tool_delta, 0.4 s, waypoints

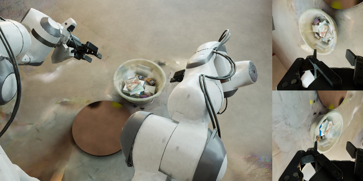R 174 903 660, -58 72 37, -71 -67 21, 70. L -186 908 815, 67 74 4, -72 64 27, 70. Camera 1145, 0 82 57, 100 0 0

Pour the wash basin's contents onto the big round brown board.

R451479564479509502495 L478519557517505494495
